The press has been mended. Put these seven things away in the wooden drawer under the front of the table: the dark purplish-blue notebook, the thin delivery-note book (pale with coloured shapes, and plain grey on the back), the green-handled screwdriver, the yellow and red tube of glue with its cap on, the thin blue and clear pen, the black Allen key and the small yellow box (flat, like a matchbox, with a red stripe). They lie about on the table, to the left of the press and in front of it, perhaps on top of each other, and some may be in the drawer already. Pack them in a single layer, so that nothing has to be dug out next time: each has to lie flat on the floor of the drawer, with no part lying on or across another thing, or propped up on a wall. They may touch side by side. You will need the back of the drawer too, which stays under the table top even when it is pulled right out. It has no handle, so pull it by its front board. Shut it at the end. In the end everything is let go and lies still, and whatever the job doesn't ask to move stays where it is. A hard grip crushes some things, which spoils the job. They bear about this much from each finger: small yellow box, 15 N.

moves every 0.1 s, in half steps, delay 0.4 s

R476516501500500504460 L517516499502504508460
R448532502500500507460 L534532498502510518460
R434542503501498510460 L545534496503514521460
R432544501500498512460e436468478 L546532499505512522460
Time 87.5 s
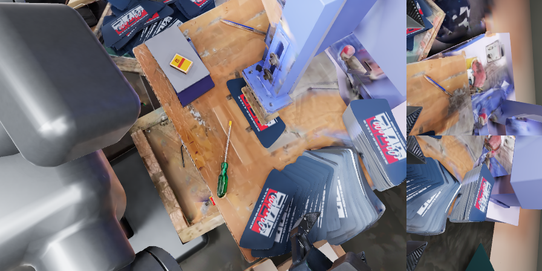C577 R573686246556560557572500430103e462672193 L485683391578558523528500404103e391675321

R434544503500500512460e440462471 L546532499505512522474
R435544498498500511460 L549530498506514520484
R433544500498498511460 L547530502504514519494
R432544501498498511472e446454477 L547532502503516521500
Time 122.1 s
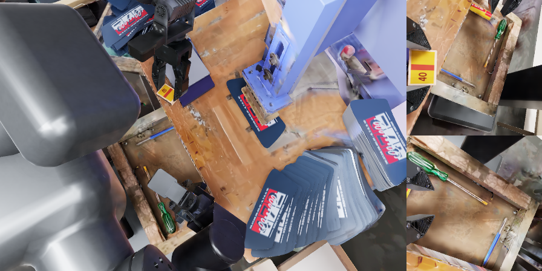C577 R488737267472593524553494584036e524643176 L477724327488587451423523559052e413641383

R519486529507488493500 L474514452498510499500e492524483
R522486529507488493500 L471522457502512501500
R524484532507482490500 L465536458508516503500
R529482540508478488500 L455538445508518505500
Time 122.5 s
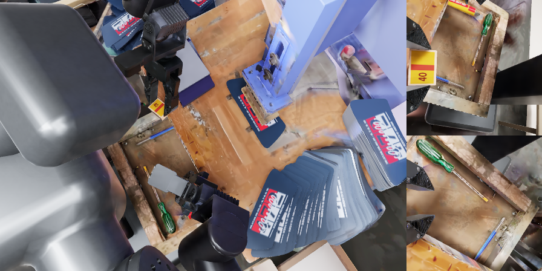C577 R490735271473594523543490590036e525644179 L472727319487587452428525565052e412643382

R520486527505486492500 L471524460505512503507
R522486529505486492500 L471528464507514504500
R522486533505480492500 L465544470515516507500
R529484540508478488500 L454550456515518510500
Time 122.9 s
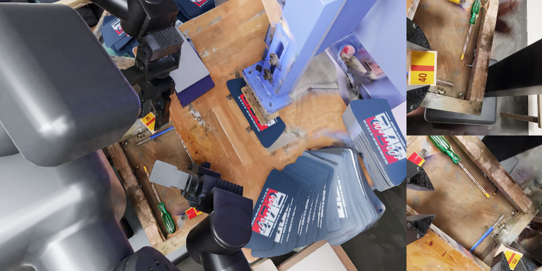C577 R493732276475594523529484595036e528645182 L465734310481589459436520574050e412649378

R531484541508476488500 L456550457514518511500
R527484539507476490500 L456550457513520513500
R529484540508478488500 L460550459514518511500
R533482545509472487500 L470548469506510506500
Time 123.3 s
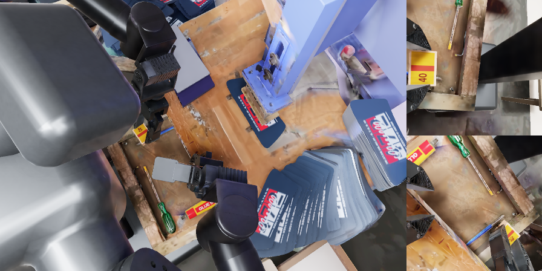C577 R496730281477595522517481597036e530645186 L459740305474591468442512581050e415654374

R534482551507466485500 L478546479
R540480557507466485500 L489540495
R539480558507466485500 L494530494
R537482553507468485500 L498518496
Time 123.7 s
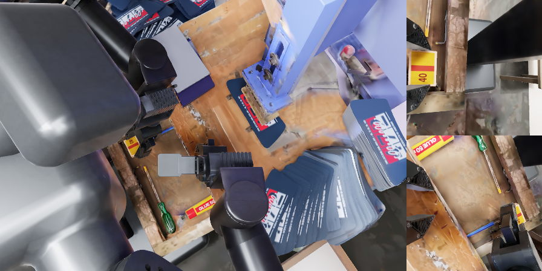C577 R500727288479595521494477597036e535645194 L451752297464591481452500588050e420662366

R533484545508474488500e513496542 L498508496
R527488536507478490500e510498533 L498506496
R517490525504488493500 L498504496
R515490521503492495500 L498504499
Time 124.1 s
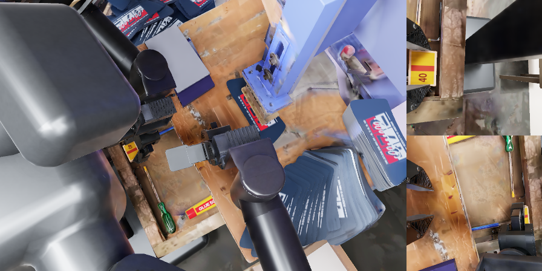C577 R507725297483596520468475592036e539644203 L450758297464591481452499588050e421664364

R515490521503490495500 L498504499
R515490521503490495500 L498504499
R512492518502490497500 L500504500
R511492516502492497500 L500504500
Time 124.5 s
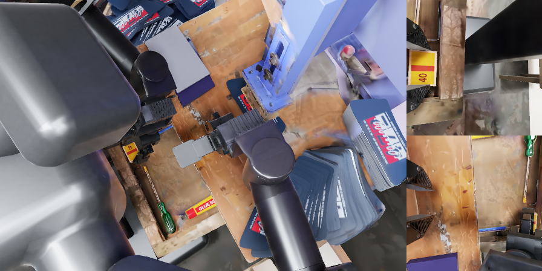C577 R510724301485597520458475587036e541643209 L450758297464591481452500588050e422664364

R511492516502494497500 L500504500e495506492
R509492515502492497500 L500504500e495506492
R509494515502492497500 L500504500
R506494513504496498500
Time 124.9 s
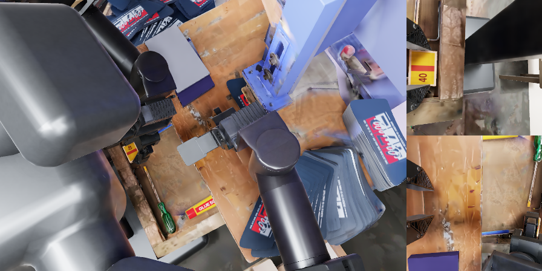C577 R512723304486597519451476584036e542642213 L450759297464591481453500588050e421664363

R505494508 L503502502
R504496505
R504496505
R504496505
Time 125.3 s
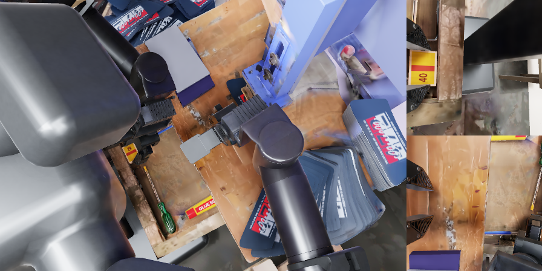C577 R513722306486597519447477581036e543642215 L449760297464591481453499588050e421665363

R504496505
R504496505
R502496504
hold
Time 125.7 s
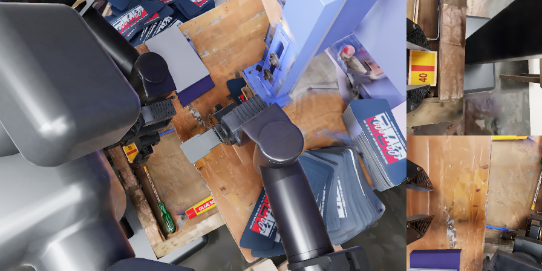C577 R513722306486597520446476581036e543642215 L450760297464591481453500588050e421665363

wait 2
R500500500500500500522 L499500502500500500514
R500500500500500500522 L499500502500500500514
R500500500500500500516 L500500500500500500511
R500500500500500500505
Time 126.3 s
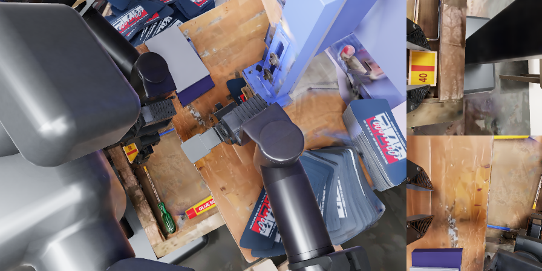C577 R513722307486597520446476581036e543642215 L450760297464591481453500588050e421665363

hold
hold
hold
L504478519502500497500
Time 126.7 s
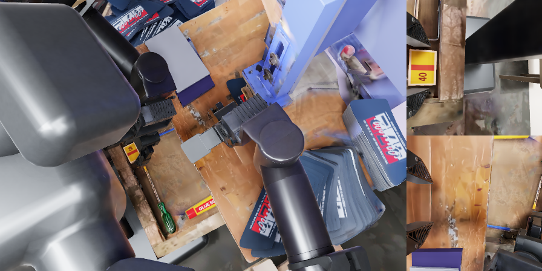C577 R513722307486597520446476581058e543642215 L450759297464591481453500588063e421664363

L509454537502498494500
L512452544502498494500
L514460552503498492500
L515460557502496489500
L518460564500496488500
L511474543500498493500
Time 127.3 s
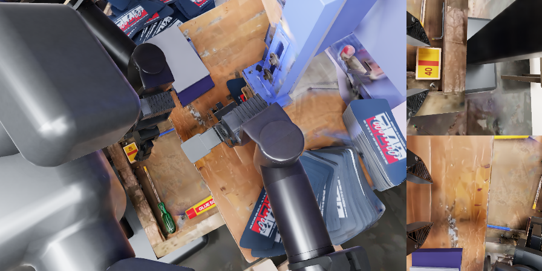C577 R513722307486597520446476581058e543642215 L451754301466592481452501588063e418662366

L511474545502498494500
L512466551501498491500
L521462566503496488500
L512474544502498494500
